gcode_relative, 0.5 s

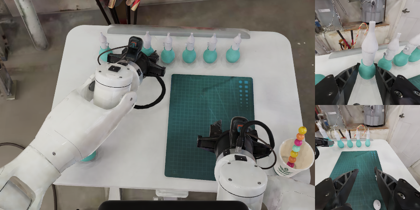R 391 -139 81, 82 -8 -57, -11 -99 -1, 41. L 613 65 41, 80 -24 -54, -29 -96 -1, 38. Camera 0 0 855, 49 4 -87, 3 -100 -2

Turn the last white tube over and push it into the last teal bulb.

T1 G91 G1 X-9.4 Y-36.7 Z-17.7 A-0.1 B-2.2 C-21.2 S42.0
T2 G91 G1 X5.7 Y2.9 Z-17.2 A0.3 B-0.3 C1.9 S0.0
